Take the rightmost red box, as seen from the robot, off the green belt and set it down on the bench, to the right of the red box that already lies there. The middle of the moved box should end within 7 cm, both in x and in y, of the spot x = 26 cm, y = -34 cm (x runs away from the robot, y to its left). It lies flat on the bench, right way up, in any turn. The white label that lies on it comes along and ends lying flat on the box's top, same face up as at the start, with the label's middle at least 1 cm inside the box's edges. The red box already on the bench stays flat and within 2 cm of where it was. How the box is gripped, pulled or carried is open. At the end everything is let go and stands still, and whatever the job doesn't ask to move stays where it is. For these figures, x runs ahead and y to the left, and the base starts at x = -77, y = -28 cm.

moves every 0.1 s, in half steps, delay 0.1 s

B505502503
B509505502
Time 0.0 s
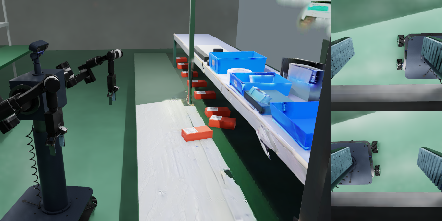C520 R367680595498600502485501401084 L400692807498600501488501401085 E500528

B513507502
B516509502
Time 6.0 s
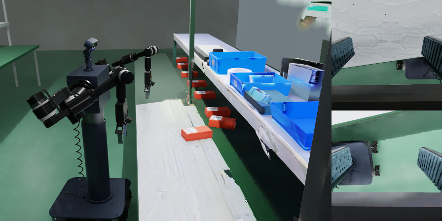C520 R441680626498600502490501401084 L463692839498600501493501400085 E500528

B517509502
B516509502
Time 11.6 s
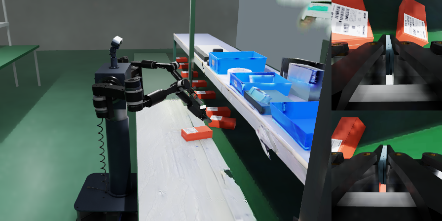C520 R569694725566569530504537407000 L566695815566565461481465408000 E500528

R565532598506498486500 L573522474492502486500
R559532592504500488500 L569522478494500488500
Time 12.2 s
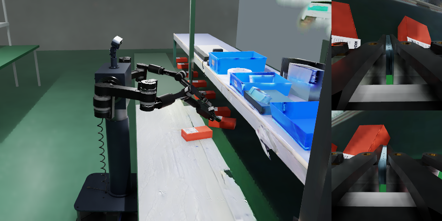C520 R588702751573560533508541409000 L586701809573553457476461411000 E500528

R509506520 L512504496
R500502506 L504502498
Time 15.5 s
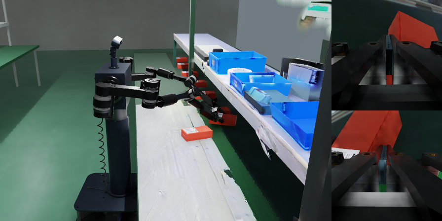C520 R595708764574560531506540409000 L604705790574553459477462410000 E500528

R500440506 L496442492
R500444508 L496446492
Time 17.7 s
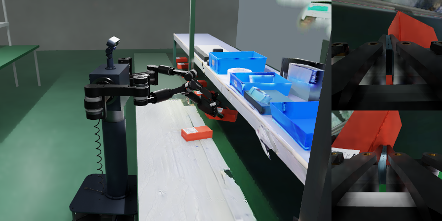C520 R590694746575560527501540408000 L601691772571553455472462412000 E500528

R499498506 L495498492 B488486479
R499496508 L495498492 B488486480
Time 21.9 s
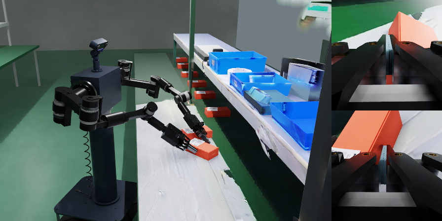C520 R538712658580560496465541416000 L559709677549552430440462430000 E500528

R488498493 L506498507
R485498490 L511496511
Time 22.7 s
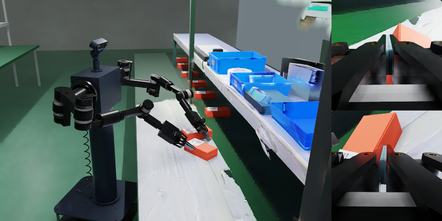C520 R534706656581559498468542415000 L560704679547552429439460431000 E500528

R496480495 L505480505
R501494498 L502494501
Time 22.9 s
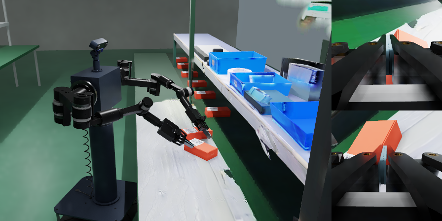C520 R533703656581559498468542415000 L561700680547552429439460431000 E500528

hold
hold
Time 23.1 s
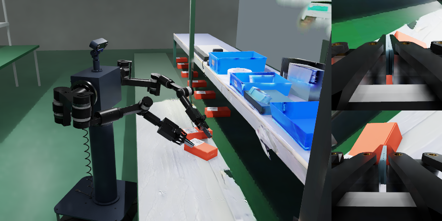C520 R533702656581559498468542415000 L561700680547552429439460431000 E500528

R494488500498500501540 L501488504500500500540
R490476501498500501540 L500478508500500500540
R479458508499500498540 L494460524500500500540
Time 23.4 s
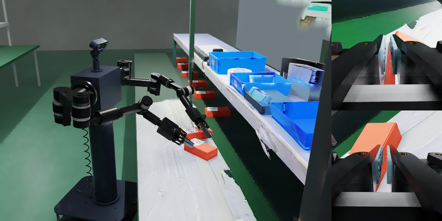C520 R533701656581559498467541415016 L561699681547552429439460431016 E500528

R466446514500500500540 L487446537500500500540
R457446525500500500540 L482446547500500500540
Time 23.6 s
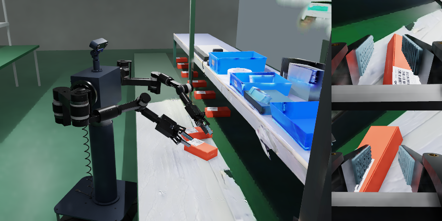C520 R530696657581559497468541415044 L560694683547552428439461431045 E500528

R453450532500500500534 L473450551502500499533
R463466529500500500519 L477466544502500499517
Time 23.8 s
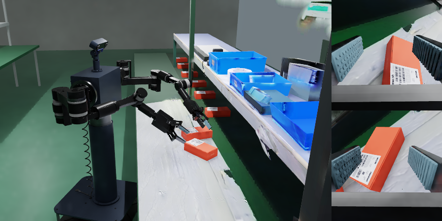C520 R525691660581559497468541415070 L557688688547552428439461431072 E500528

R473476522499500498508 L482480532500500500506
R486490510 L492490517
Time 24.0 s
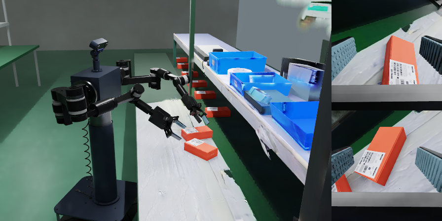C520 R521687662581559497467541415081 L554685692547552429439461431081 E500528

R497498503 L499498504
hold
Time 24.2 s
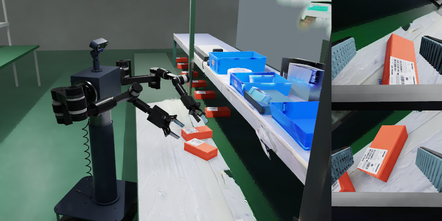C520 R520686664581559498468541414081 L553684694547552429439461431082 E500528

hold
hold
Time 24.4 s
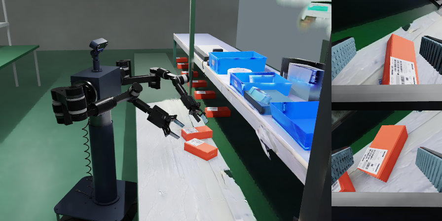C520 R520686664581559498468541414081 L554684694547552429439461431082 E500528

hold
hold
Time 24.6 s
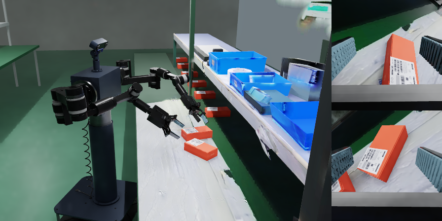C520 R520686664581559498468541414081 L554684694547552429439461431082 E500528

hold
hold
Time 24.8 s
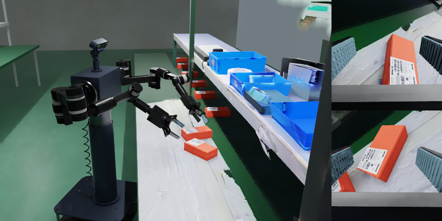C520 R520686664581559498468541414081 L554684694547552429439461431082 E500528

hold
hold
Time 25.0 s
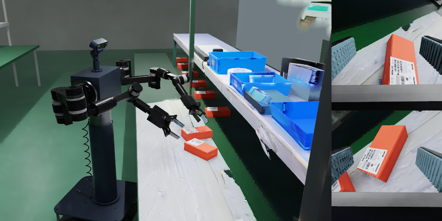C520 R520686664581559498468541414081 L554684694547552429439461431082 E500528

hold
hold
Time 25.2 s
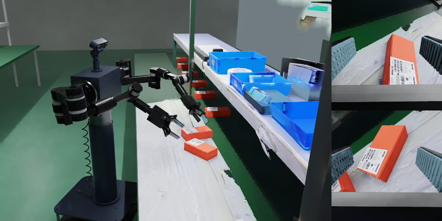C520 R520686664581559498468541414081 L554684694547552429439461431082 E500528

hold
hold
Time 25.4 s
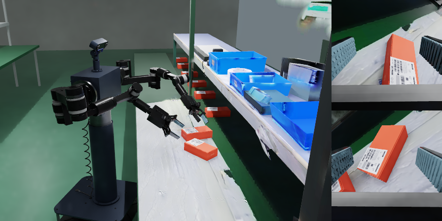C520 R520686664581559498468541414081 L554684694547552429439461431082 E500528

done
